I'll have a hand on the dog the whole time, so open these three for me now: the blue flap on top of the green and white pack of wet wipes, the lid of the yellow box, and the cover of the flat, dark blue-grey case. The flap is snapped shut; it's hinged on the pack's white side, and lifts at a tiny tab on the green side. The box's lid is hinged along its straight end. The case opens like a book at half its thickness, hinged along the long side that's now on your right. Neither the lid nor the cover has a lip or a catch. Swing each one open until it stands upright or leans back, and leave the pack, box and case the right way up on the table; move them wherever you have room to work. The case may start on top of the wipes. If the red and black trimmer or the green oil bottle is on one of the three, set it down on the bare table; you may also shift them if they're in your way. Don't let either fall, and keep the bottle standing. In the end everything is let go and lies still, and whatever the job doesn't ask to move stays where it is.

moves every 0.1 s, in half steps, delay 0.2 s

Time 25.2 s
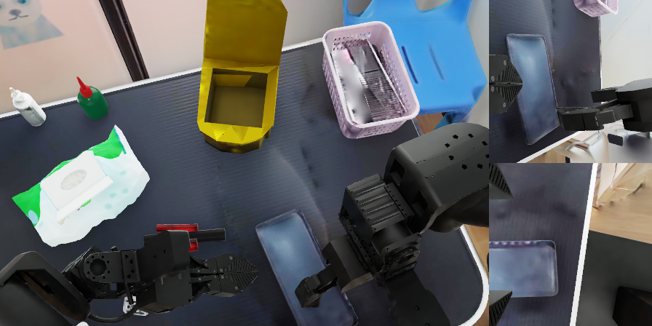C568 R537691272506599488409501460108e613613270 L500685276577562515519500402000e397639202

R482512470499500502500e493496510 L493514467
R495508490 L500510485
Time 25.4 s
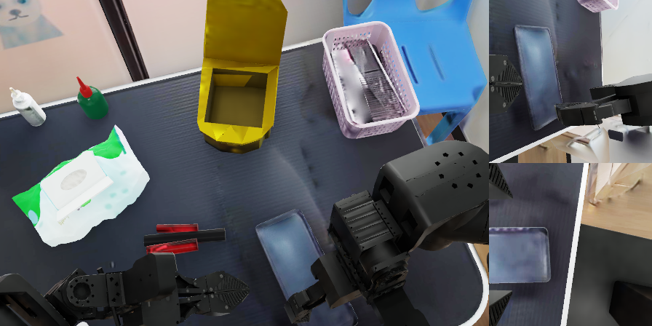C568 R533691267506599487409500459108e612615271 L497684270577562515519501402000e393635197

R497500495 L500504494
hold
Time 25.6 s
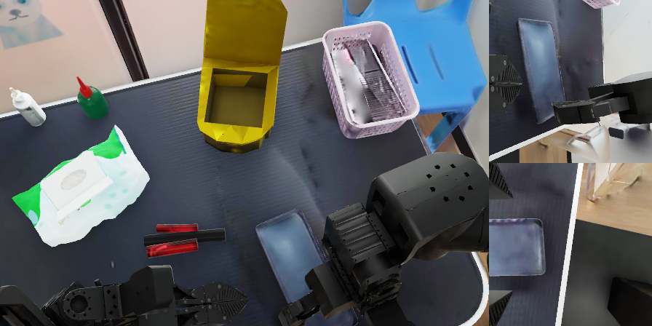C568 R532692265505599487408500460108e611614272 L497685267577562515519500402000e392633194

hold
R498512499 L490500499
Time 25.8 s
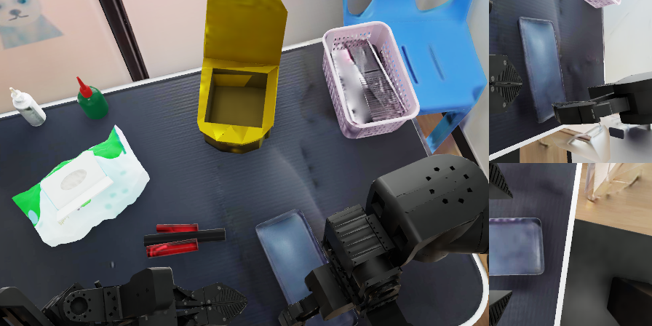C568 R532692264505599487408500460108e611615272 L497686267577562515519500402000e392633194

R497524497 L481498501501502498500
R500538494 L485498502
R500544492 L491502502
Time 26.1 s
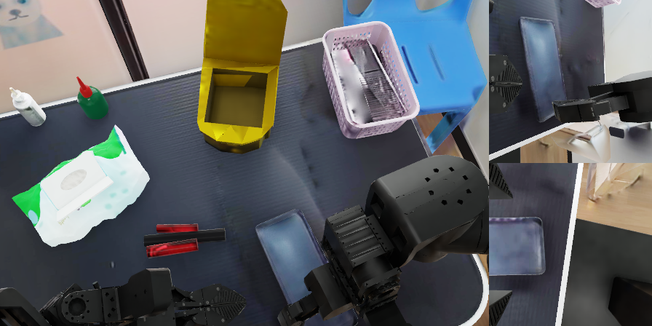C568 R532693265505599488408500460108e611615272 L496685267577561515519500402000e392633194

R502550492
R502552492e491508504
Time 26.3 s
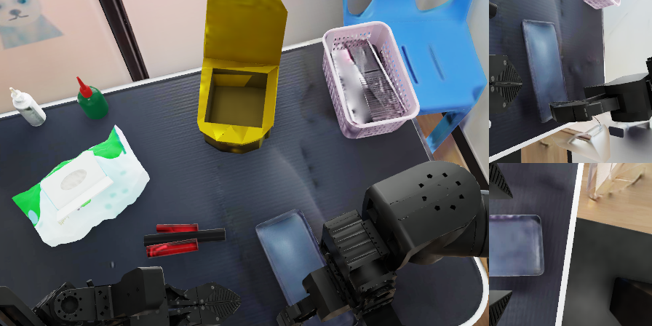C568 R532697264505599488408500460108e610616271 L495685267578561515518501402000e391632194

R502540492500498500494e493504504
R503526497501498498494
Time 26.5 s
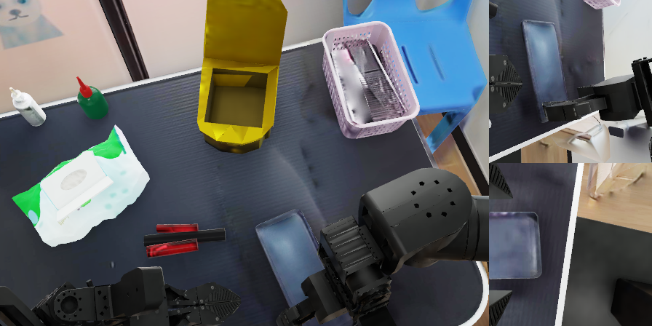C568 R532703264505599488408499460108e610618271 L495685267578561515518501402000e391632194

R501512498500500500471
R499504498500500500474
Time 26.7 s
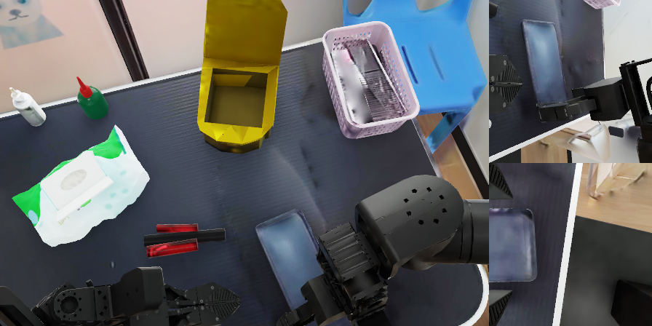C568 R532706263505599488409500459106e609618271 L495685267578561515518500402000e391632194

R500502500500500500480
R500502500500500500485
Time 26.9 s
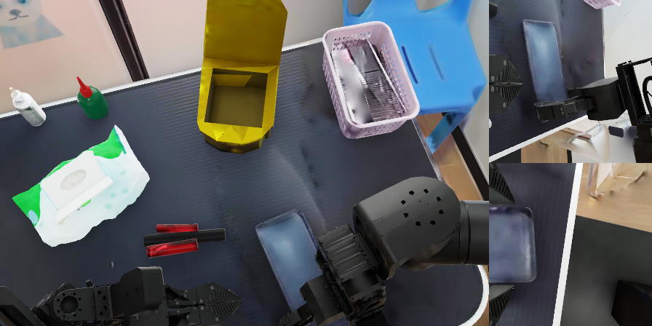C568 R532707263505599488409500459096e609618271 L495685267578561515518500402000e391632194

R500500500500498500485
R500500500500498500485
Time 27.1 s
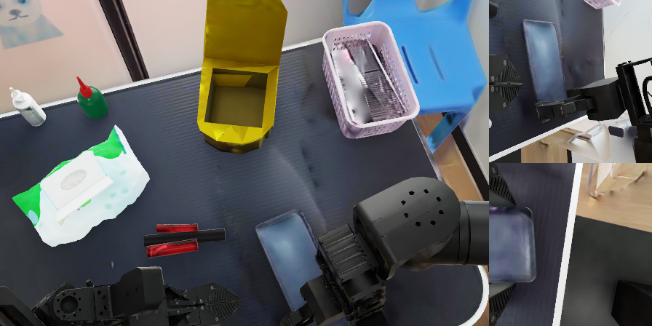C568 R532707263505599488409500459094e609618271 L495685267578561515518500402000e391632194

L504508501
L507516504
R498496499495500511490 L515524504
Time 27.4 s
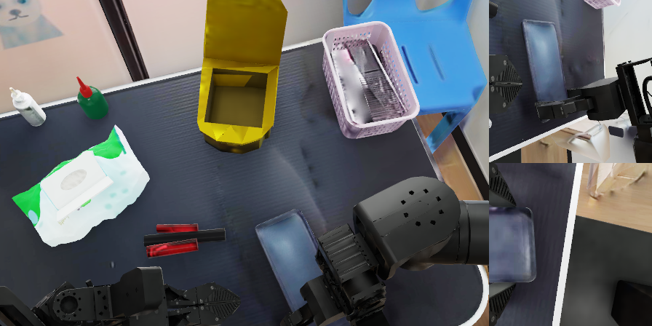C568 R532707263505599488409500459094e609618271 L494686267578561515518500402000e391632194

R497490497489500524490 L521526508
R498484499485502531490 L523530509
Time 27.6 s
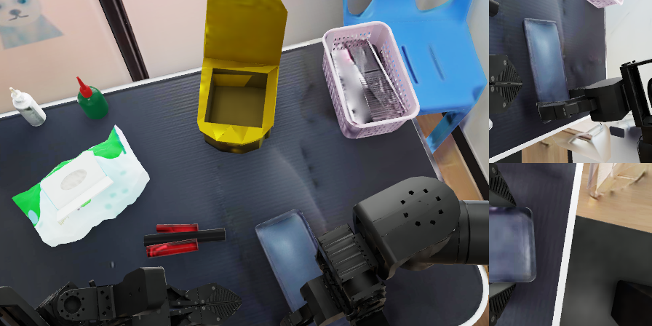C568 R532707263504599487409498459094e609618271 L495688267578561515518500402000e392633194

R501482502484502533490 L524532511
R505484505486502534490 L526530512
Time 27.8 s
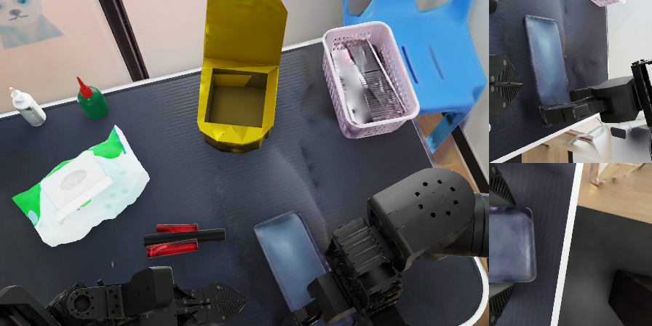C568 R531706262493598482410487459094e613615270 L497691268578561515518500402000e394635195

R507484506486500534490 L530524513
R509484507485500531490 L530520513
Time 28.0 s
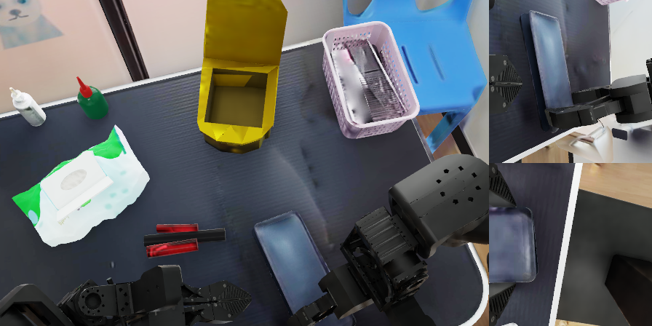C568 R530704262481595476413472460094e616611268 L499694269578561515519500402000e396638196

R510484507485502531490 L530518513
R509492507493502519490 L518510509
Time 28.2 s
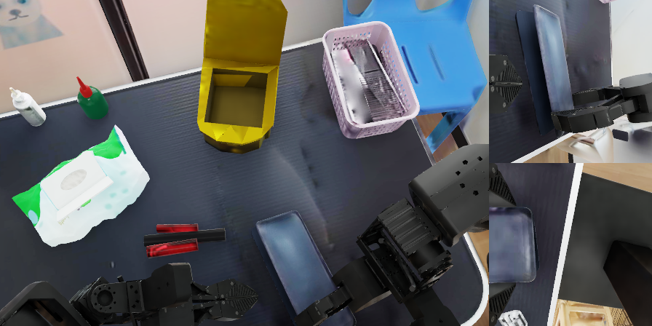C568 R530702262469590471417459462094e619608267 L502697270578561515518500402000e399640197

R509500507 L507502504
R505502504
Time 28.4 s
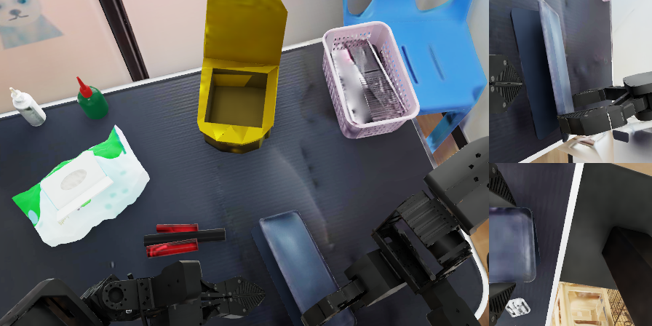C568 R530700262459585466422449464094e621607265 L505698271578561515518500402000e401642198

R505502505
R505502505
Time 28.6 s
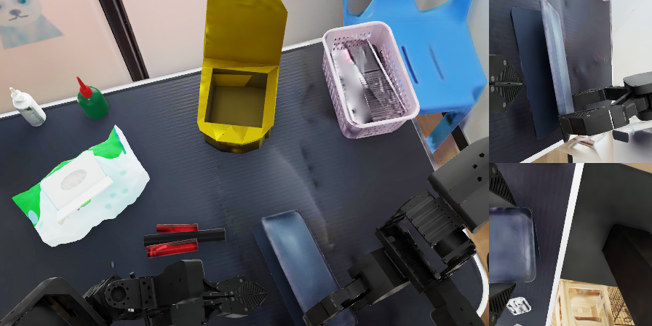C568 R531700262458584466423447465094e621607265 L505698271578561515518500402000e401642198

R503502503
R503500503
R503500503
